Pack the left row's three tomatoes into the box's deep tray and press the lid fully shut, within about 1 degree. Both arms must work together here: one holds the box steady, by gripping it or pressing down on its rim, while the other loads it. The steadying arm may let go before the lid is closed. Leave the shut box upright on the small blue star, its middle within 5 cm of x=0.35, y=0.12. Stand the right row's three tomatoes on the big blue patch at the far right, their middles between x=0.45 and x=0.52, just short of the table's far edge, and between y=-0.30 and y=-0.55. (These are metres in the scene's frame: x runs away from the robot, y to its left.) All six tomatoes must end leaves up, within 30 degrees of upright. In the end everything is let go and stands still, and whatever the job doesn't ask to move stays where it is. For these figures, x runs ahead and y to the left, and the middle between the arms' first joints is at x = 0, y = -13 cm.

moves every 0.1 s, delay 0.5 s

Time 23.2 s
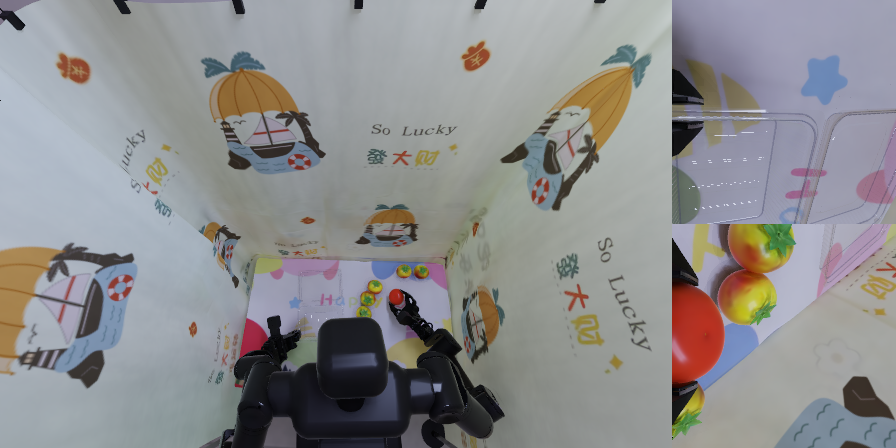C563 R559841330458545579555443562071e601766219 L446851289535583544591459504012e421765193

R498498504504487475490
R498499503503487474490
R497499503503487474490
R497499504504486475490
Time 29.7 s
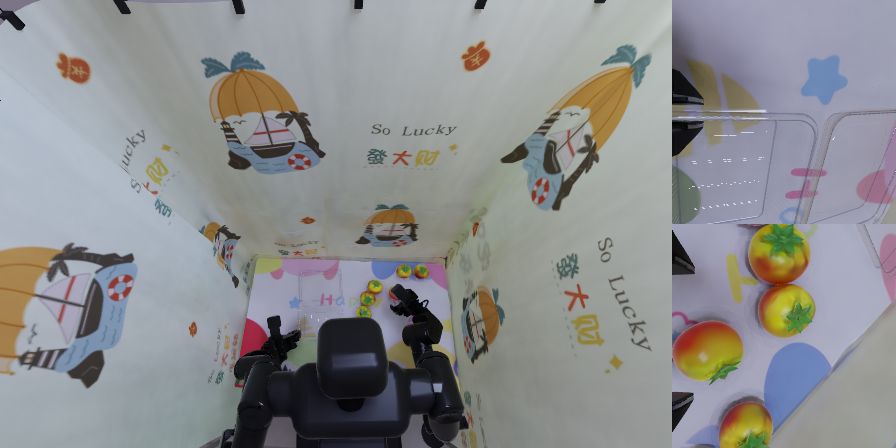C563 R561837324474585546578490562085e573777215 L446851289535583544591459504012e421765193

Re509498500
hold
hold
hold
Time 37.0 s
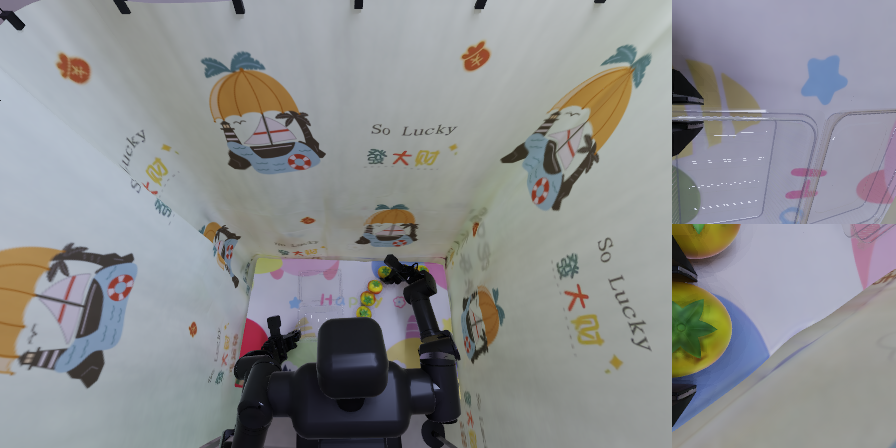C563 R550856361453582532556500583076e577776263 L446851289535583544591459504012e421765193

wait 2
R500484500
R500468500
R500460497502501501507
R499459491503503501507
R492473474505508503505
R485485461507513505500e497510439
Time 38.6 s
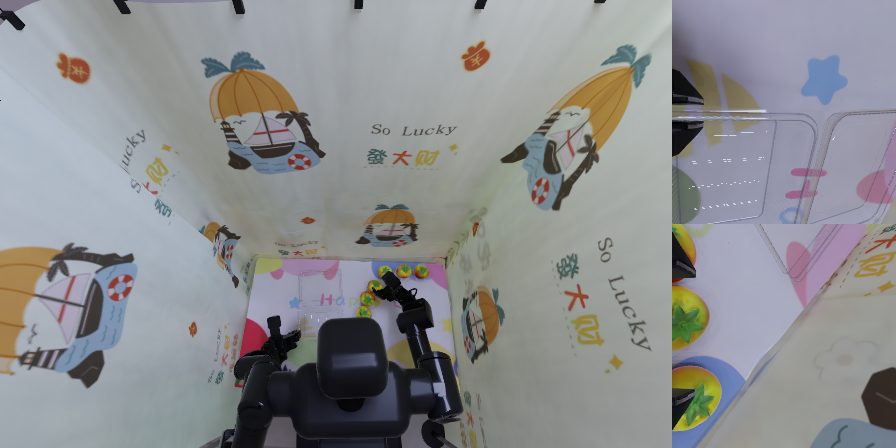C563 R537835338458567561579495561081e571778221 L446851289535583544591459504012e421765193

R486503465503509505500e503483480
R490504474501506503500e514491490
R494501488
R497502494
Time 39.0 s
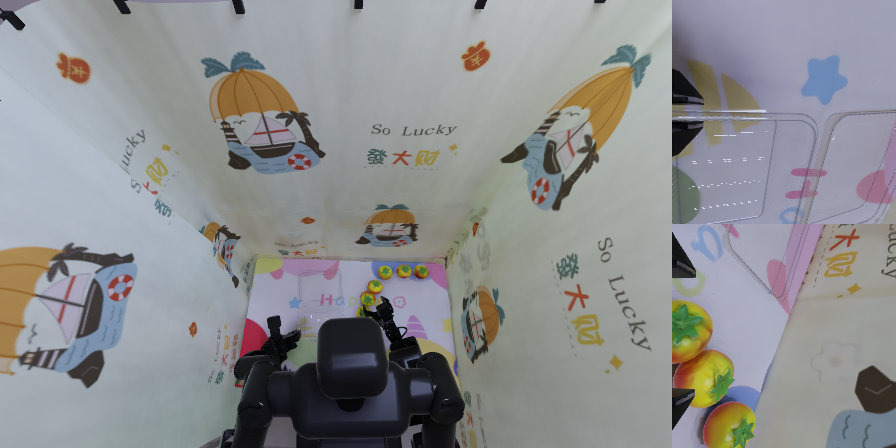C563 R528834316469553579593498537081e562769196 L446851289535583544591459504012e421765193

hold
hold
R499511508
R496522516
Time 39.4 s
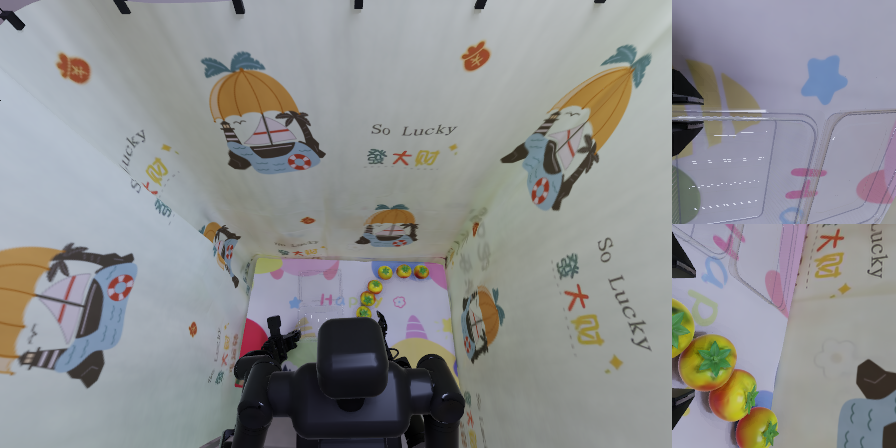C563 R523835306475548584596501528081e561763189 L446851289535583544591459504012e421765193

R495529520e509523531
R495531519e513523534
R497529511
R498525505
R500521501e511509519
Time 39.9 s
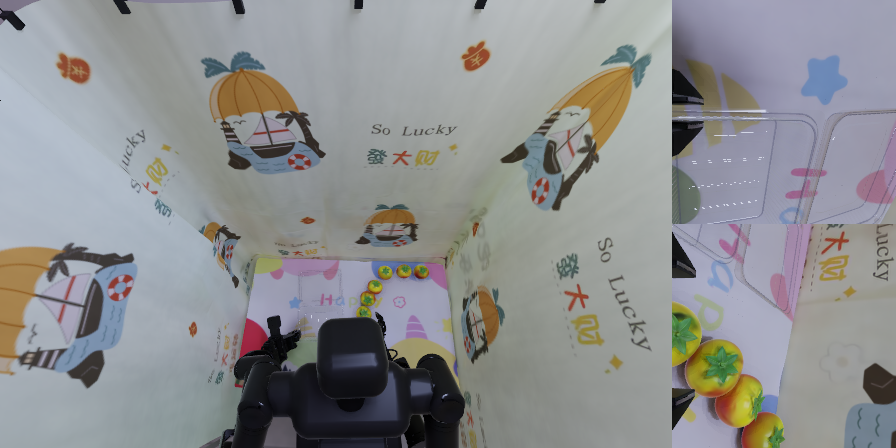C563 R523841309475549584596502528081e562767194 L446851289535583544591459504012e421765193

R500516501e515508519
R499508502501499499471
R499502501501500500471
R500499501500500500479
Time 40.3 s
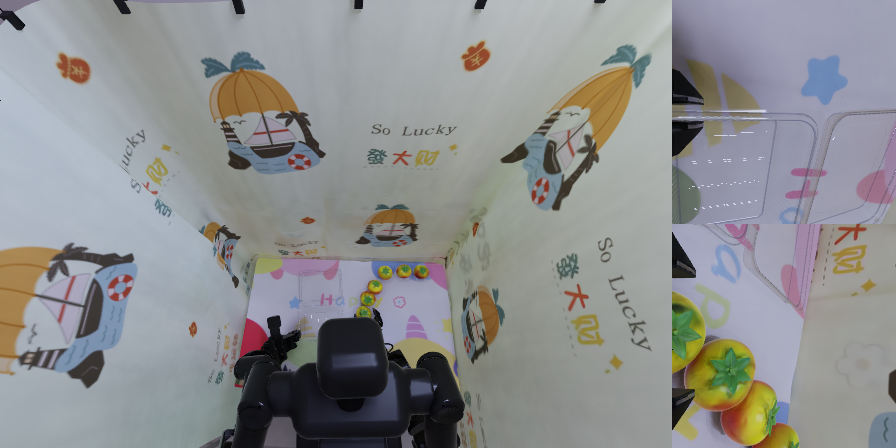C563 R522852313475548584596501528081e565773203 L446851289535583544591459504012e421765193

R500500500500500500484
R500499501500500500484
R500501500500500500484
R500484500
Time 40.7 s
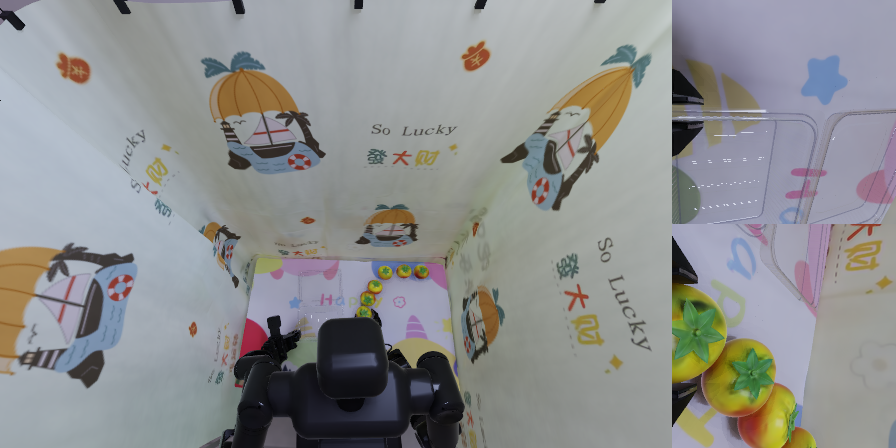C563 R522855313475548584596501528069e567775206 L446851289535583544591459504012e421765193

R500469500
R501459500e526488489
R502458499e529488492
R498467498
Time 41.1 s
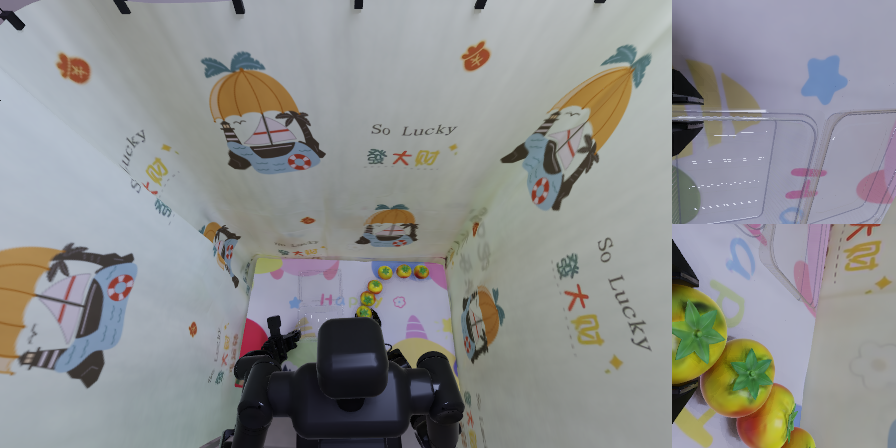C563 R522855313475548584596501528069e568774206 L446851289535583544591459504012e421765193

R497477498
R500490498
R501496499e507499502
R501501499e506500503
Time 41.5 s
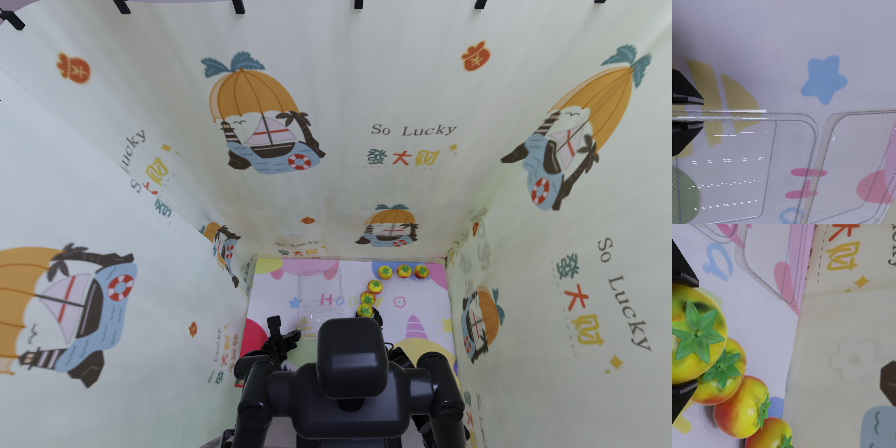C563 R522839314476548584596501527069e573771202 L446851289535583544591459504012e421765193

hold
hold
hold
hold
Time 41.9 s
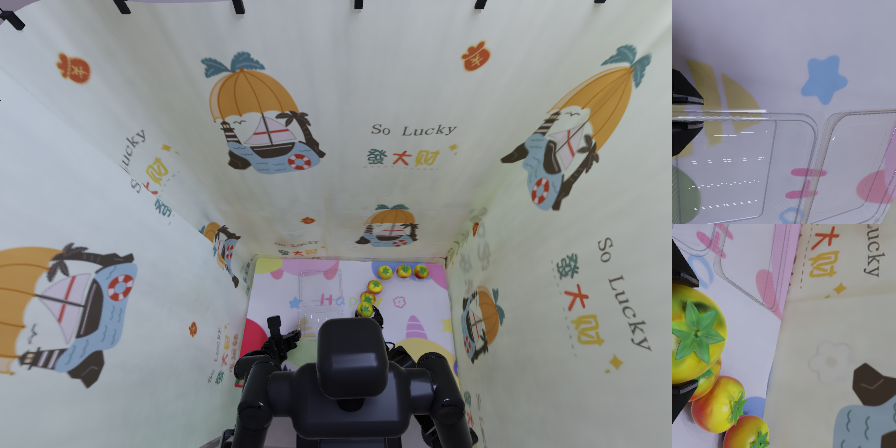C563 R522835313476548584596501527069e577769200 L446851289535583544591459504012e421765193

R482500498499495499490
R464500496498491498490
R445498495498487499490
R434497494498485499490
R429496494498484499490
R429497494498484499490e484517532
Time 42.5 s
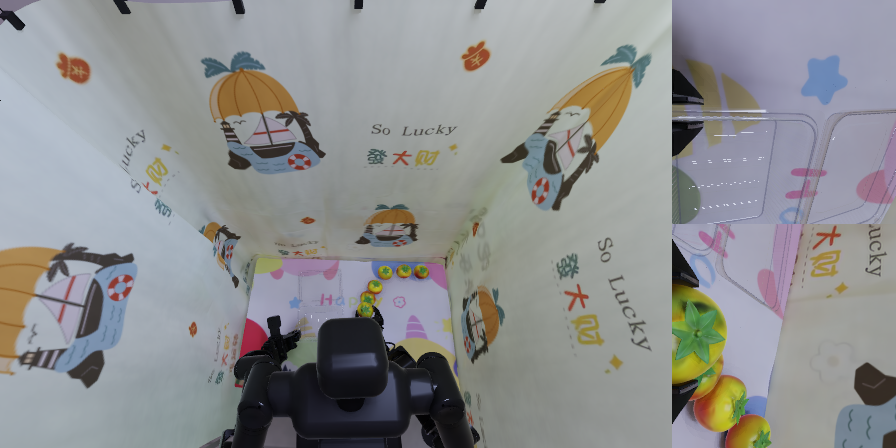C563 R517836312473550582595500532069e577770203 L446851289535583544591459504012e421765193

R430497495498484498490e482517536
R430496495498483498490
R434497495498485499490
R441500496499487499490
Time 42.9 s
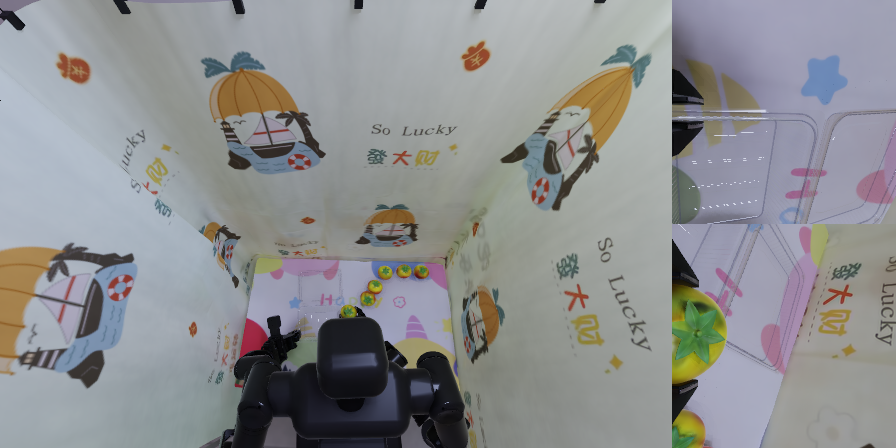C563 R495836310459554574587499549069e572774209 L446851289535583544591459504012e421765193

R460516497499491499490e483507532
R476529499500494500490e490505530
R491536501500497499490
R497534501
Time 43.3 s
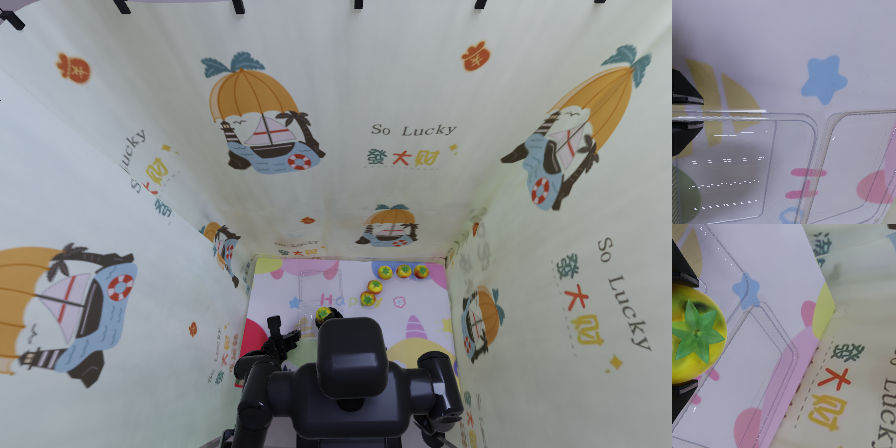C563 R468836308446558561574500567069e565780222 L446851289535583544591459504012e421765193

R498525500
R499520499e500501515
R498509500500500500514e502501513
R500503501501499499508
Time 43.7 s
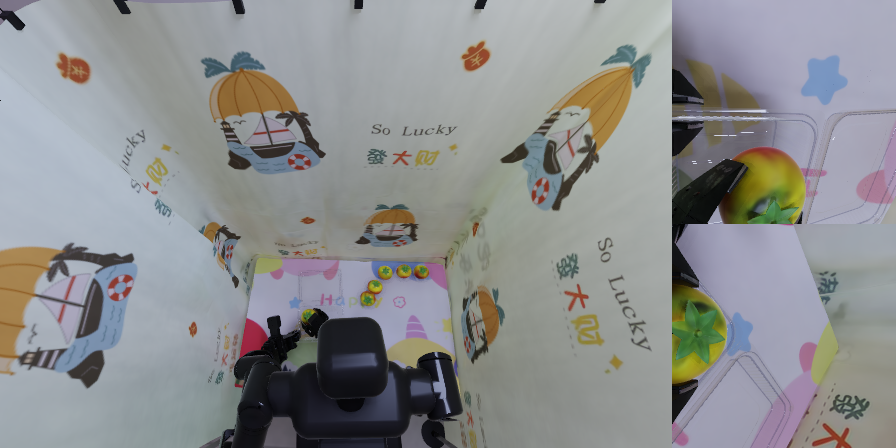C563 R456846307441559555568500573069e558782232 L446851289535583544591459504012e421765193

R500500500500499500505
hold
hold
hold
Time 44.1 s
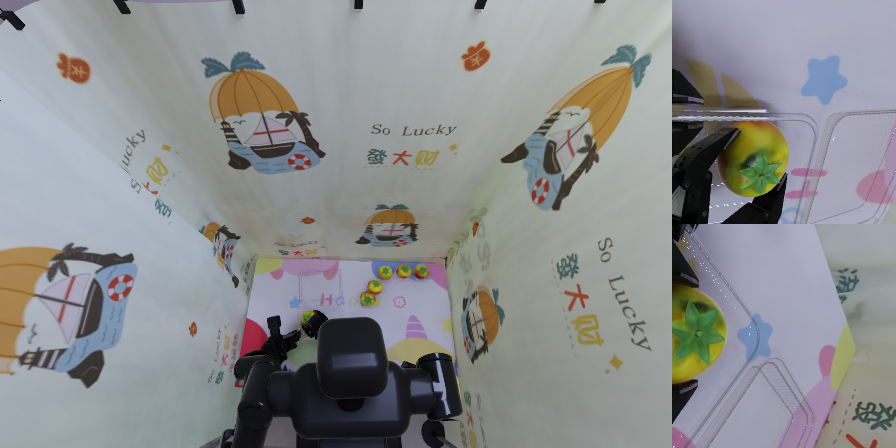C563 R456854307441559555568500573074e556783236 L446851289535583544591459505012e421765193

hold
hold
hold
hold
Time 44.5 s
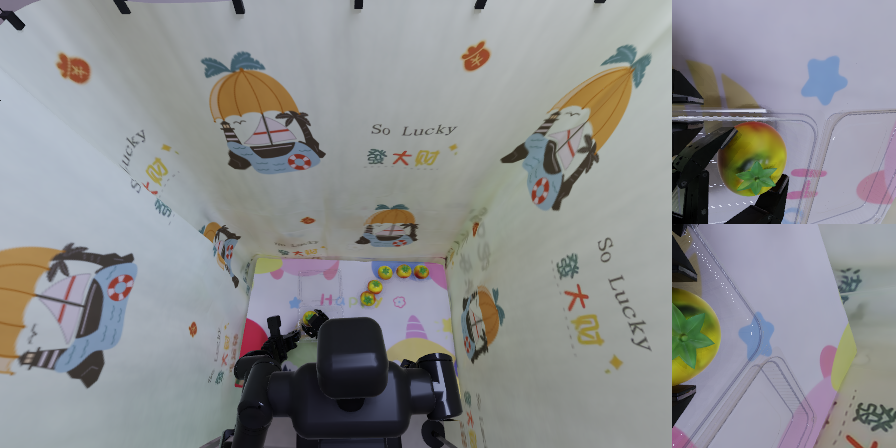C563 R456854307440559554567500574076e558783237 L446851289535583544591459505012e421765193

R500482500
R500464500
R506456504499503500505
R514459506498506500505
R533473516494513499500e515499494
R549488522489519497500e512498493
R560497529488521496500
R562498530487523497500
R565499530487524496500
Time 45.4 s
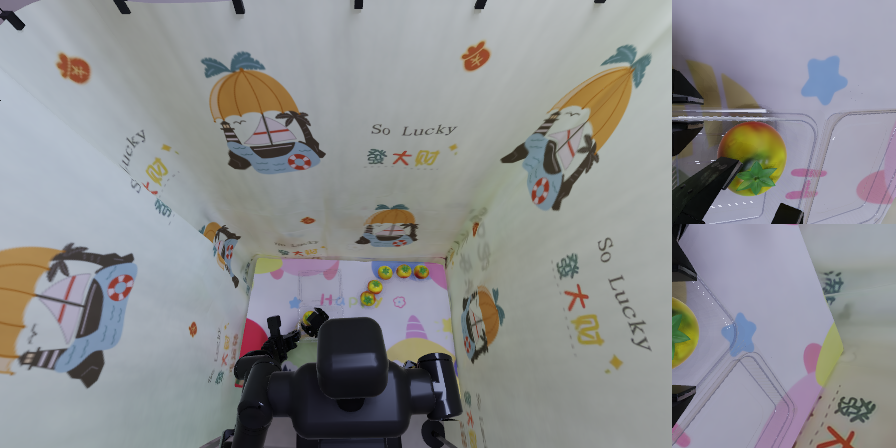C563 R458839308443561555570501572080e561783235 L446851289535583544591459505012e421765193

R564498530487524496500
R564499530487524496500e483501506
R564499531487525497500e484502516
R565499532487524497500
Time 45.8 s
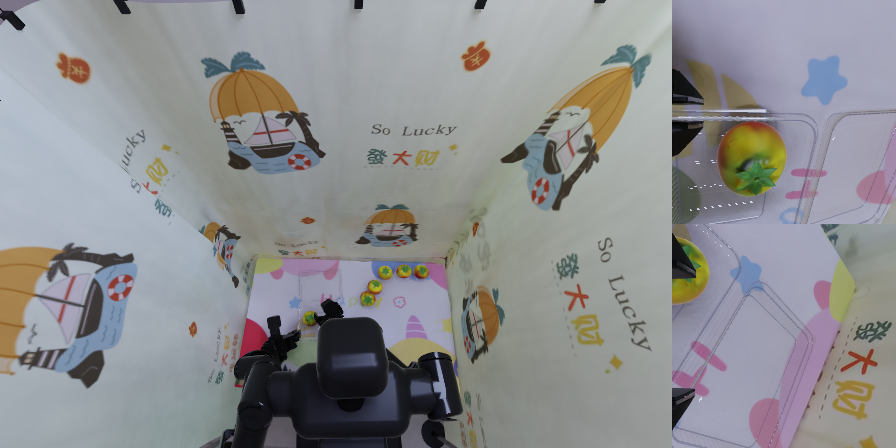C563 R481837317462573556587508548081e563782232 L446851289535583544591459505012e421765193

R564499532487524496500
R558499529489521496500
R550499526490518497500
R536499518493514498500
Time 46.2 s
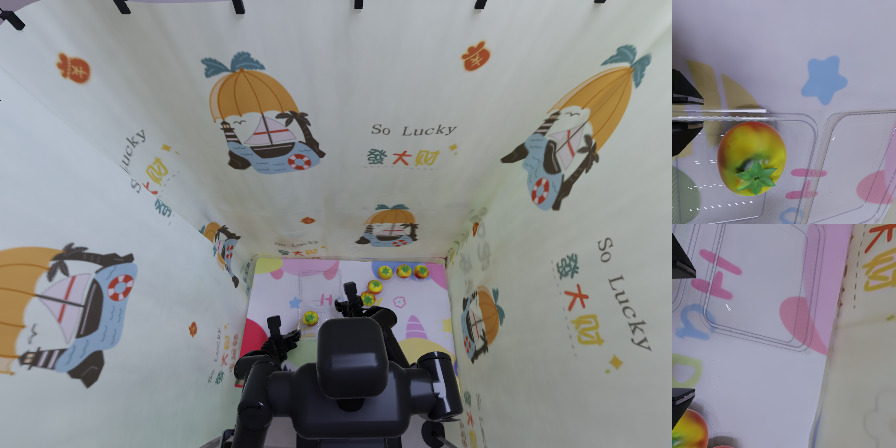C563 R511837328487587547599509511081e558782235 L446851289535583544591459505012e421765193

R524499514495510499500
R511500506497505500500e507499510
R504500503e506499504
hold
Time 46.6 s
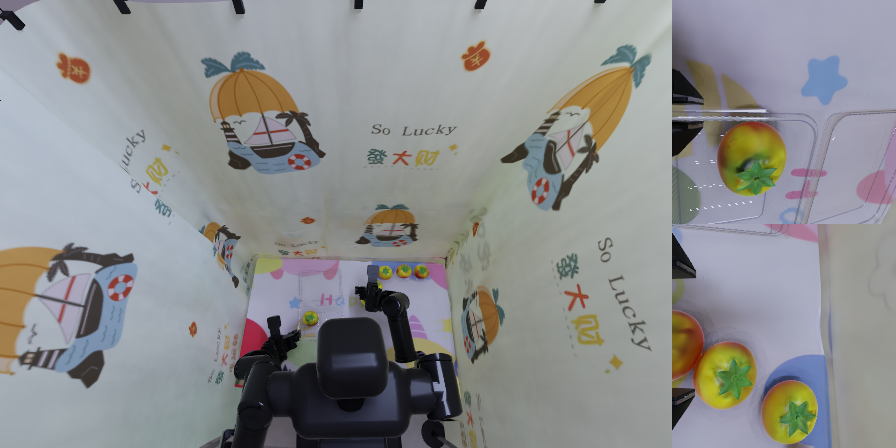C563 R531837336502594535599504484081e558783244 L446851289535583544591459505012e421765193

hold
hold
R502518504
R502535509
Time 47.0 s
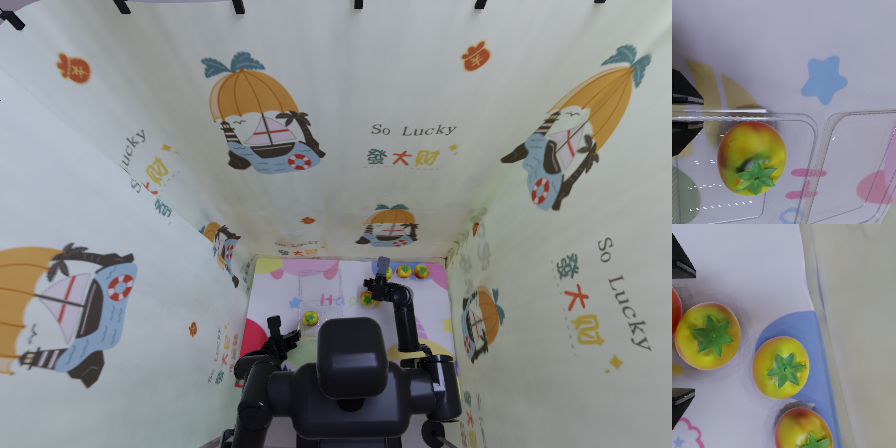C563 R537836340505595530597503476081e559782250 L446851289535583544591459505012e421765193

R503540506
R502538503e519497509
R501529500e520497508
R502522498
R499511500500499500472
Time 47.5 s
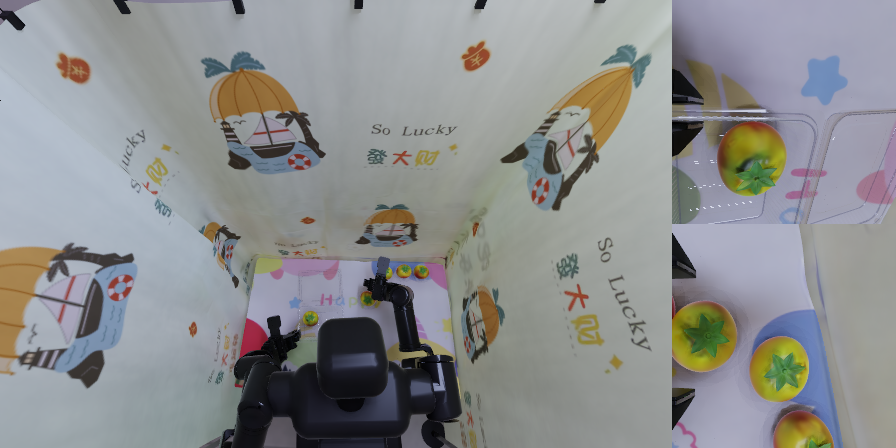C563 R538844342505595531597503475081e562782251 L446851289535583544591459505012e421765193

R500504500500499499472
R500500501501500500479
R500500500500500500480
R501500500500500500480
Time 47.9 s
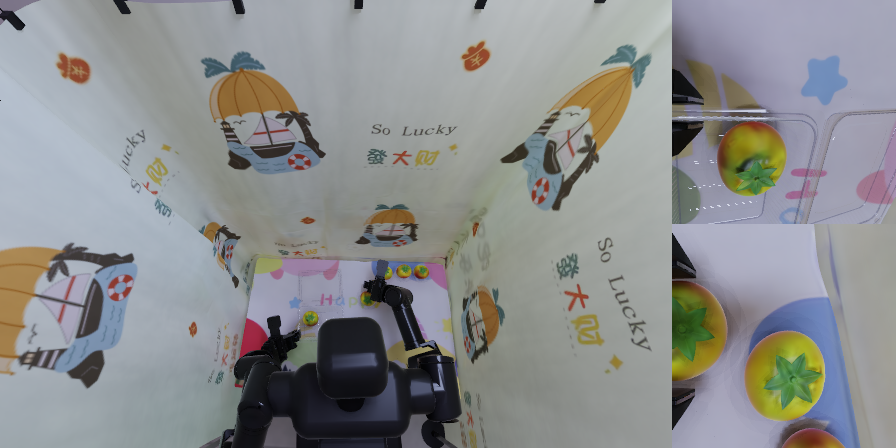C563 R538856342505595530597502475081e567781254 L446851289535583544591459505012e421765193

hold
R501484500
R500469500
R500460502e510498501
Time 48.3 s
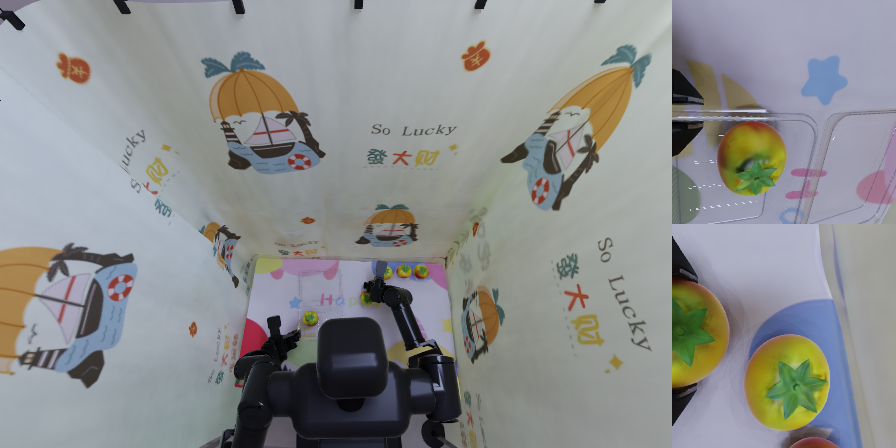C563 R538857342505595531597502476073e567781254 L446851289535583544591459505012e421765193

R498459501e511498503
R501468502
R499477502
R500488501
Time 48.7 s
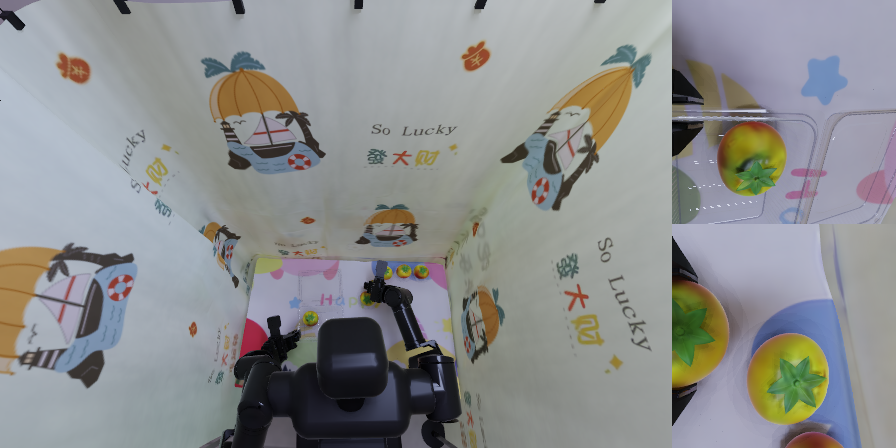C563 R538849342506595530597502476073e569781254 L446851289535583544591459505012e421765193

R498496501e505498503
Re505498503
hold
hold
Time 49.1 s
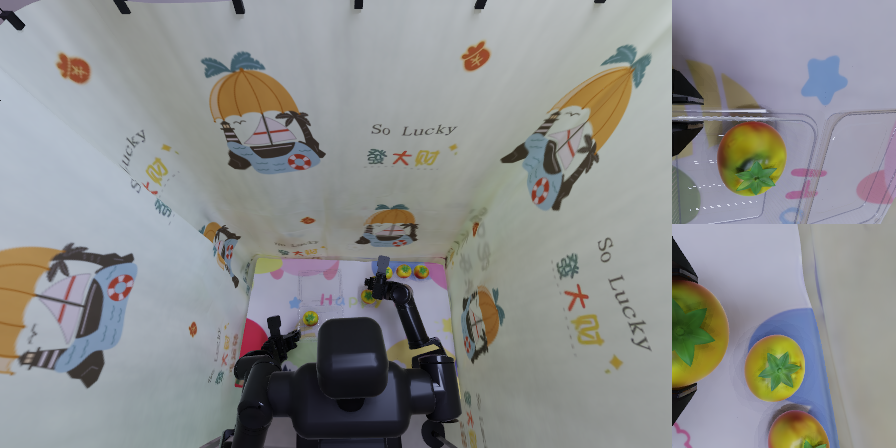C563 R538838342506595530597502476073e571780254 L446851289535583544591459505012e421765193

hold
R487499491501496500490
R474499481502492500490
R459501469503488500490
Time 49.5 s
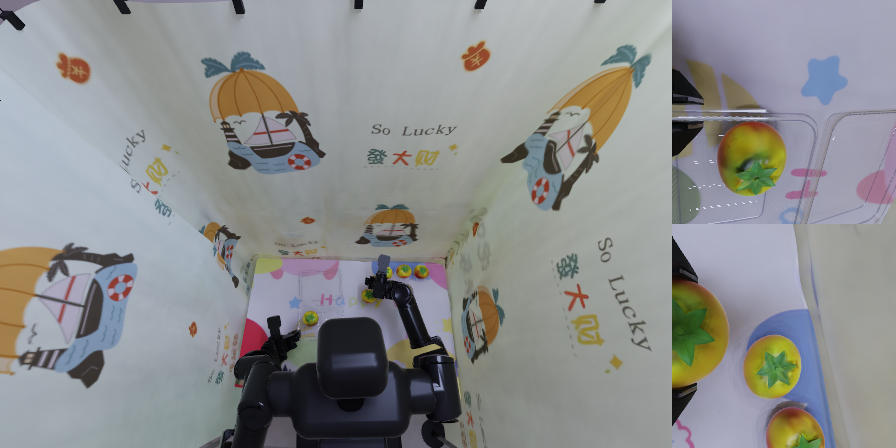C563 R538837342505595531597502476073e571780254 L446851289535583544591459505012e421765193

R451502462504486501490e503502482
R446501459504484501490e503502483
R449502458504484500490
R447501459504484501490
R446501458503484501490
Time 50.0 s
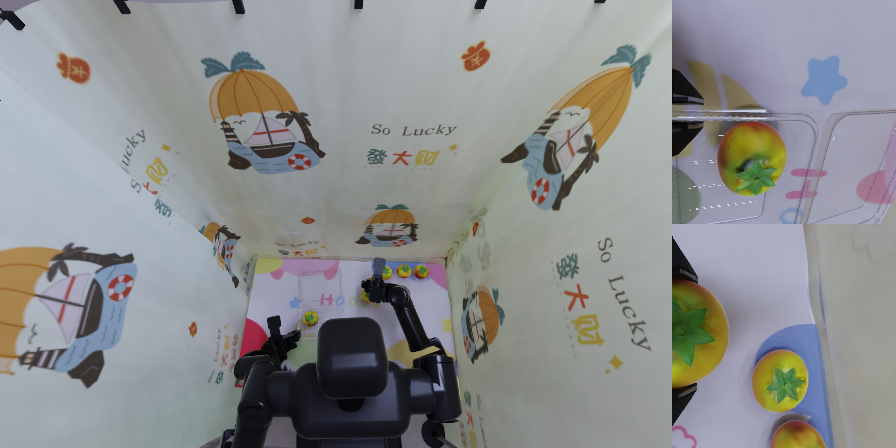C563 R530836337504594534599502485073e571781251 L446851289535583544591459505012e421765193

R446500459504485501490
R446499459504485501490
R446499458503484501490e489501500
R446499459504484501490e487501503
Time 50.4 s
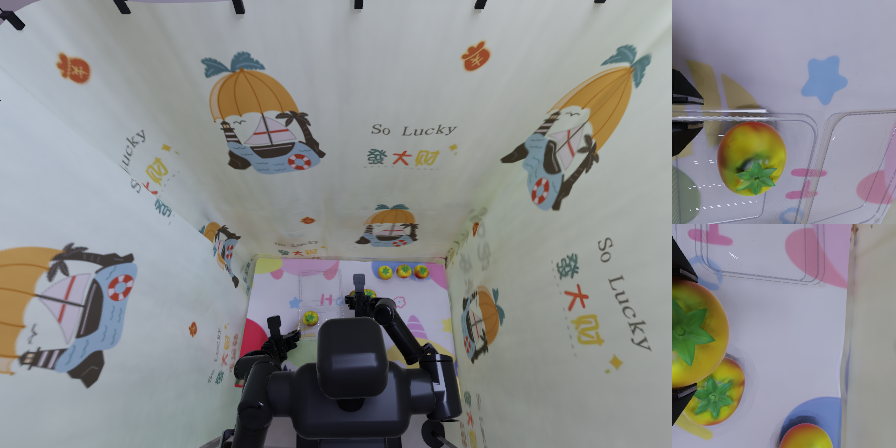C563 R508837322495591540600502507073e570782245 L446851289535583544591459505012e421765193

R454503466504486500490
R459507469503488501490
R474521481502493501490
R486533488501496500490
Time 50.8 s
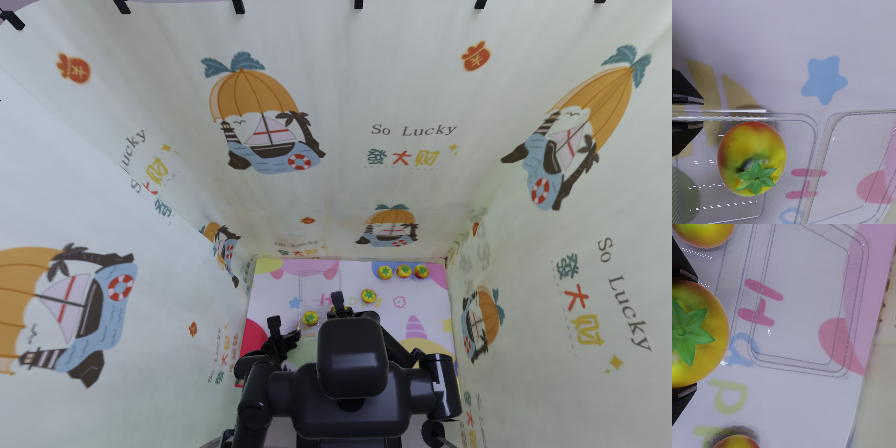C563 R487837306486589543596501528073e565782242 L446851289535583544591459505012e421765193

R496534495
R497529497e499500509
R499521500e500499510
R500517500
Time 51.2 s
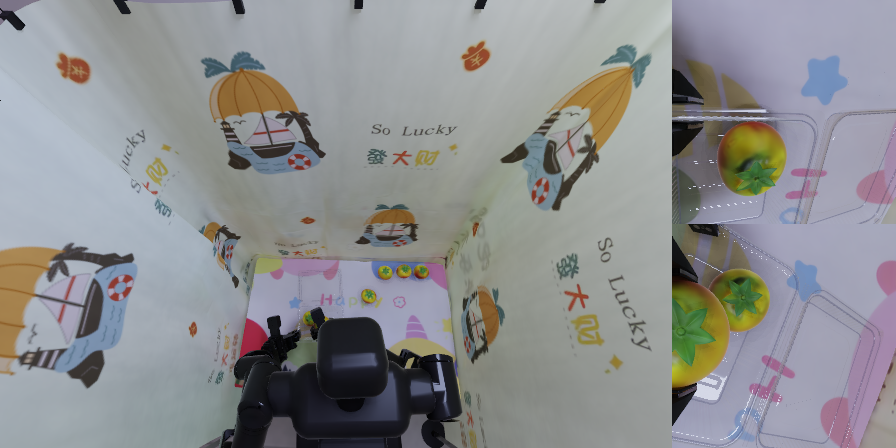C563 R471841295478587545590501543073e561783243 L446851289535583544591459505012e421765193

R500509500500499500514
R500503500500500500508
R499500500500500501505
hold
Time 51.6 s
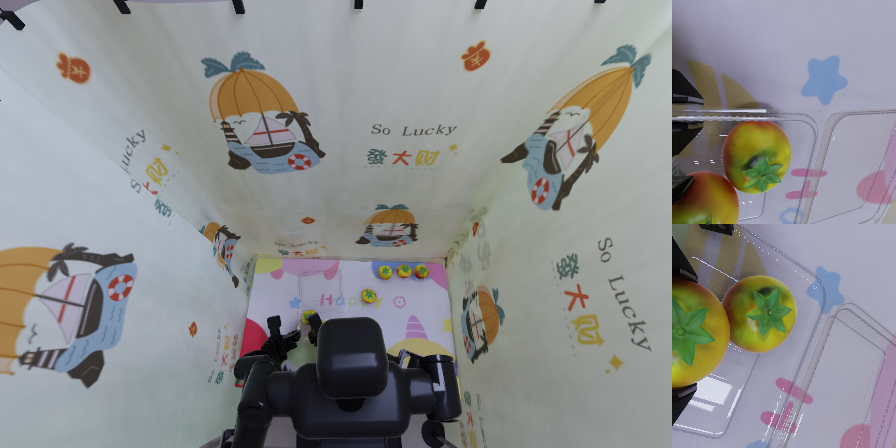C563 R470853294478587545590499544073e559783244 L446851289535583544591459505012e421765193

hold
hold
hold
hold
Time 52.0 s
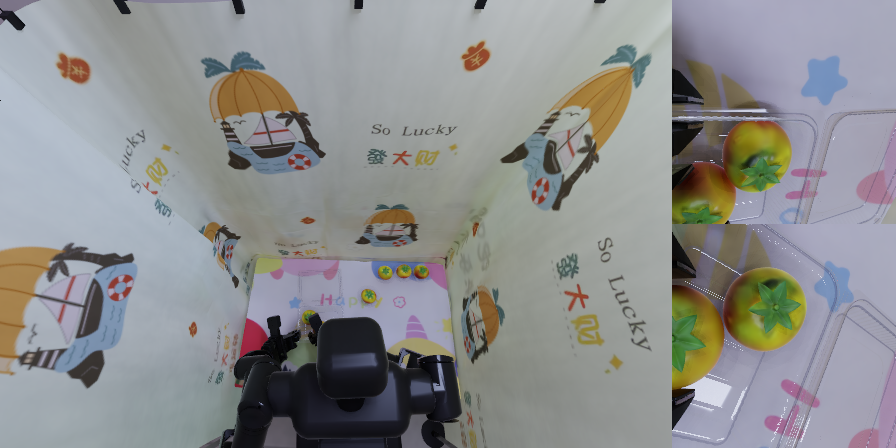C563 R470855294478587545590500544081e560783245 L446851289535583544591459505012e421765193

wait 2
R500482499
R500464499
R504457506500497500500
R512459510499494500500
R530473524500487499500
R544487534500481498500
R557495543500478496500
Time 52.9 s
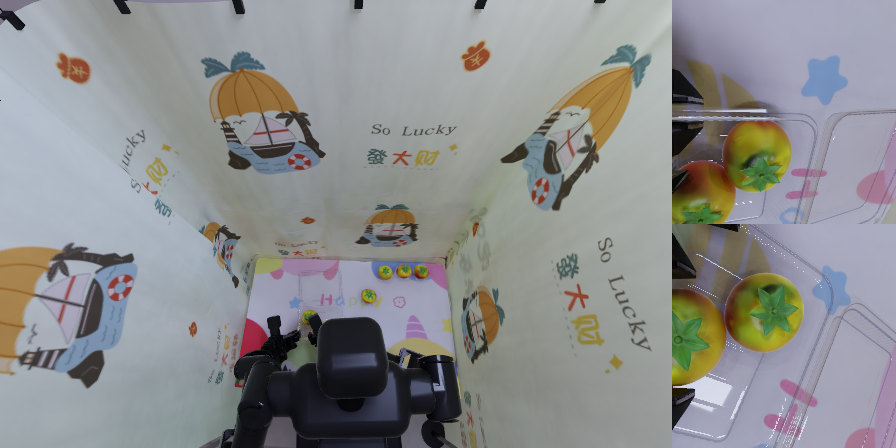C563 R470848293478587545589500545081e562782246 L446851288535583543591459505012e421765193

R558495545500476496500
R560495547501475495500
R560496545501475495500
R560496543501475496500
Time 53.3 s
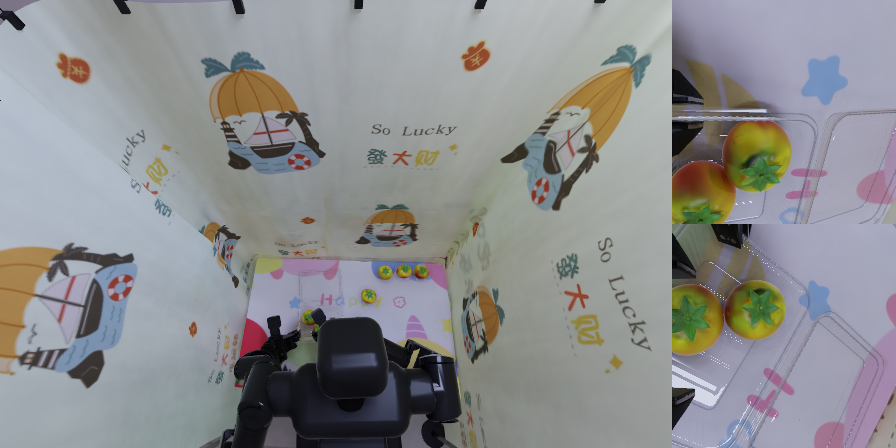C563 R480838298471588536579501562081e573778254 L446851288535583543591459505012e421765193

R561496543501475496500
R555498538500478495500e527458517
R549499535501481495500e518469510
R534499523500486497500
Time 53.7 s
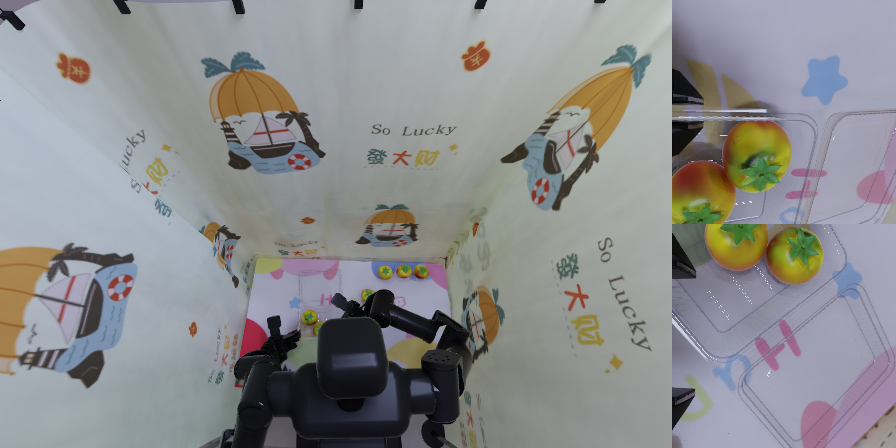C563 R503838313463591521551501586081e593764272 L446851288535583543591459505012e421765193

R526499518500492498500
R511499510500496499500
R505500505
hold
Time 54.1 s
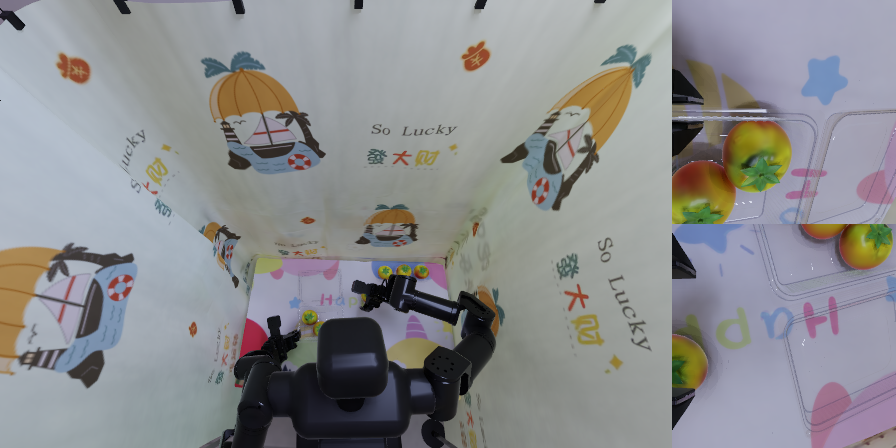C563 R524837326462592507518501598081e606747281 L446851288535583543591459505012e421765193

hold
hold
R495516502
R490534503
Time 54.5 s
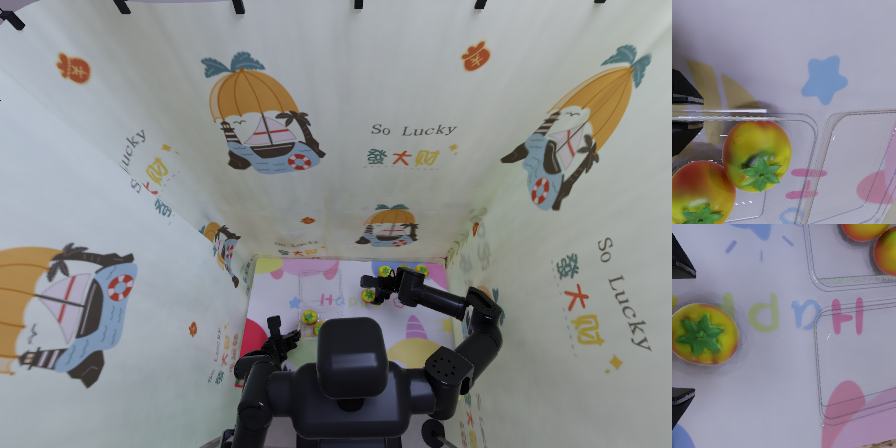C563 R531837330463593503511501599081e608743283 L446851288535583543591459505012e421765193

R491542498
R496540497
R499531498
R500524498
R500512499500500500472e495509495
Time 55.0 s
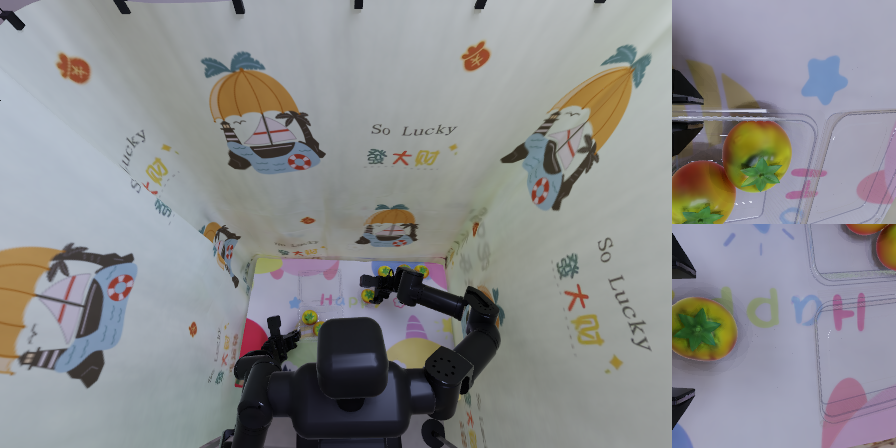C563 R528845332463593504511500599081e605746283 L446851288535583543591459505012e421765193

R500505499500500500472e499506495
R498500499500501501480
R498500499500500500486
R499500499500500500486
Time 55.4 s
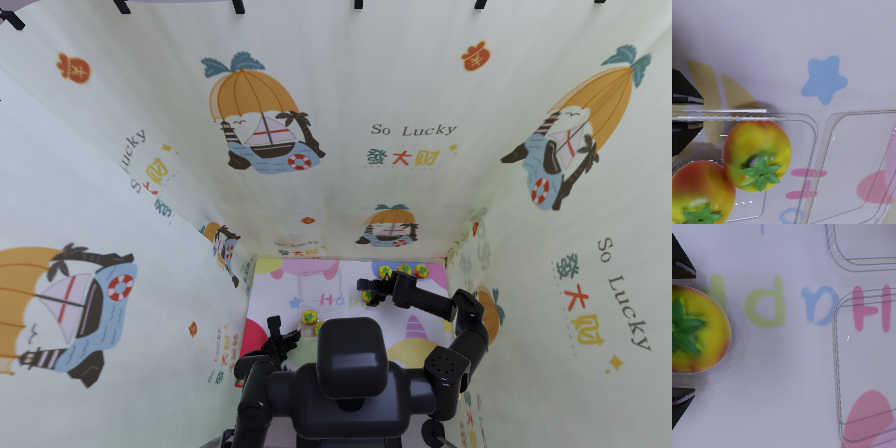C563 R528856331463593504511500599077e600751283 L446851288535583543591459505012e421765193

R500500500500500500486
R500485500
R500469500
R499458503
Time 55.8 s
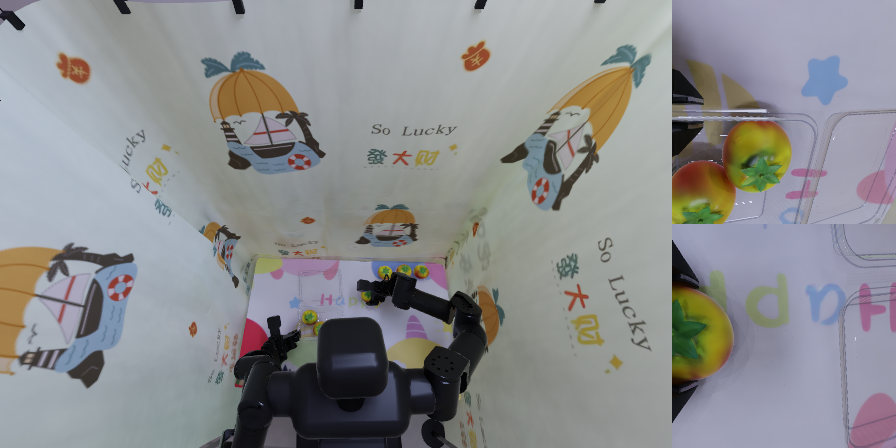C563 R528857331463593504511500599067e599753283 L446851288535583543591459505012e421765193

R500456503
R500466503
R500476503
R501488501
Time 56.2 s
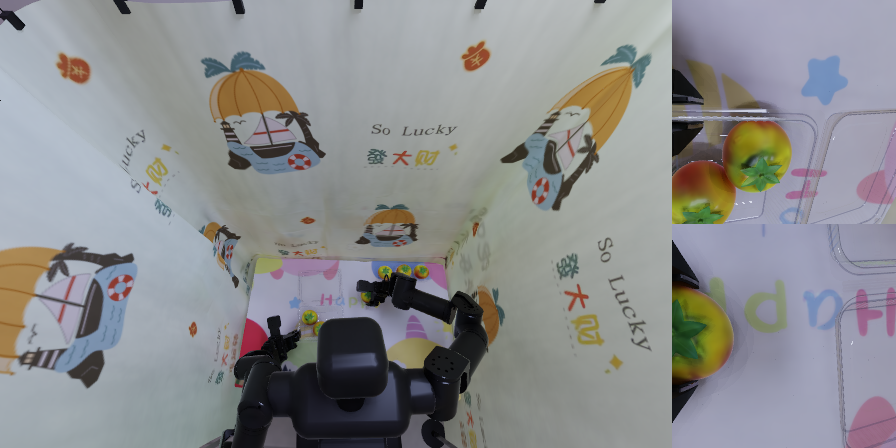C563 R528849330464593503511501599067e602750283 L446851288535583543591459505012e421765193

R501495501
hold
hold
hold
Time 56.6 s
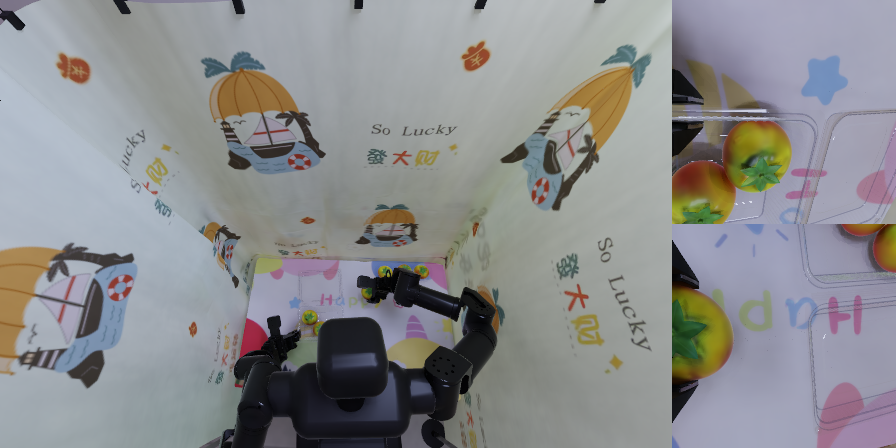C563 R527838331463593504511500599067e606745283 L446851288535583543591459505012e421765193

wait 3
R485500491
R470500481
R449500468500500501490
R442500463
R437500459
R438500460e458537492
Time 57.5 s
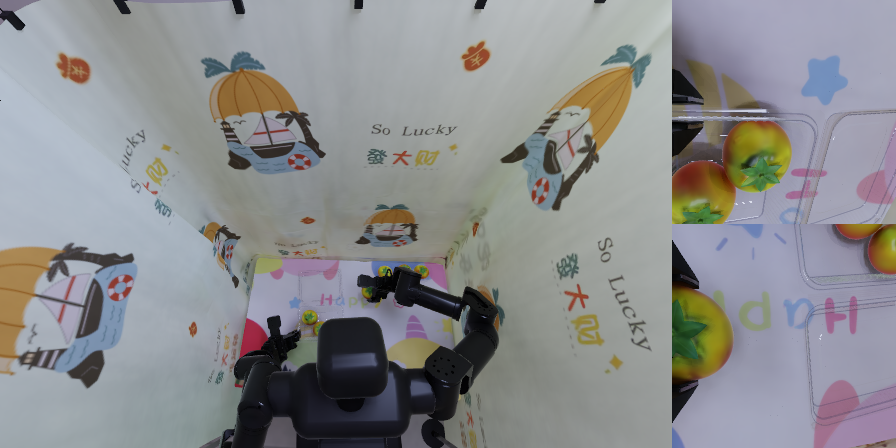C563 R527837330465593504512500599067e604746284 L446851288535583543591459505012e421765193

R443501462499500502490e457536488
R446503464
R463518475
R477531484
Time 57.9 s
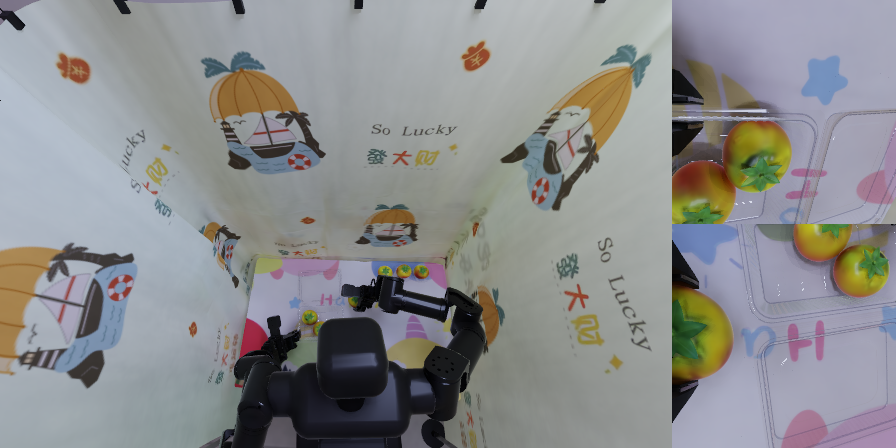C563 R506837318465593505513499599067e594755284 L446851288535583543591459505012e421765193

R493538492
R497536495
R500528497
R500521497
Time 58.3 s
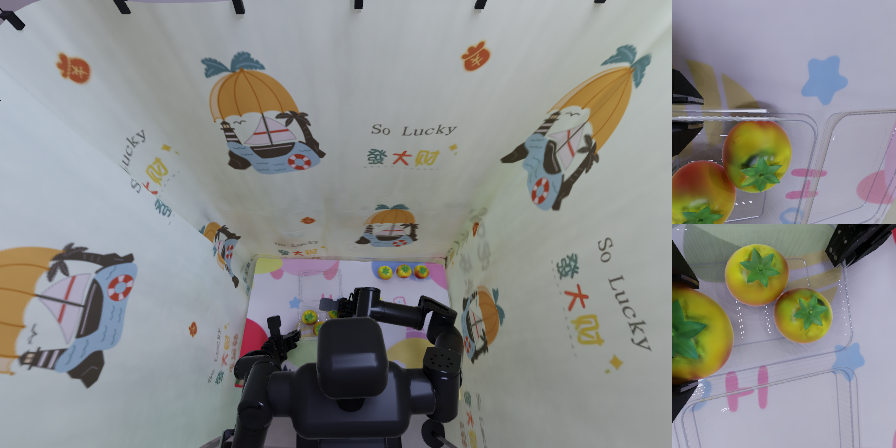C563 R485839306462592505512500599067e580766282 L446851288535583543591459505012e421765193

R498511498500500500514
R499504498500500500508
R498500498500500500505
hold
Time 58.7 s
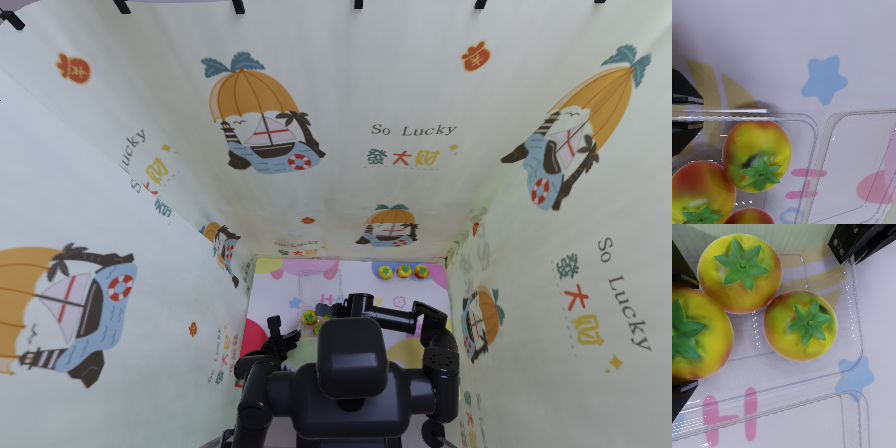C563 R484853305463593505513500599067e575769280 L446851288535583543591459505012e421765193

hold
hold
hold
hold
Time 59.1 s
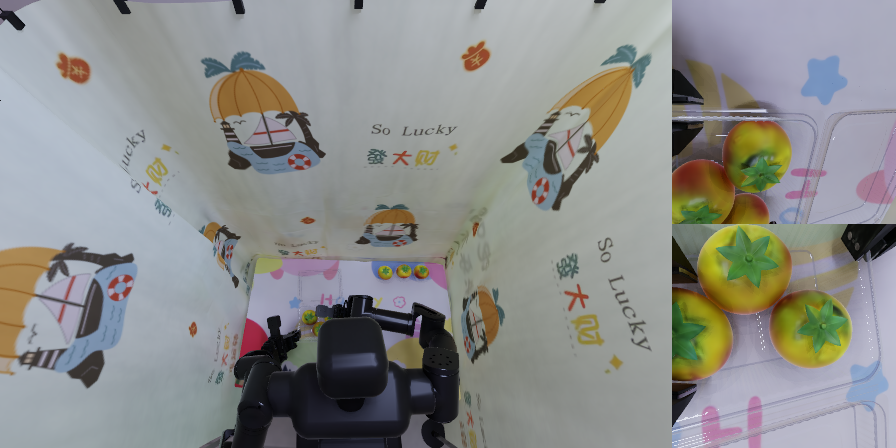C563 R484855304463593504513500599075e574770279 L446851289535583544591459505012e421765193

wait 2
R500483500
R500466500
R503460510502503504460
R508463519503506507460
R520480532505512512460
R526492543506517517460
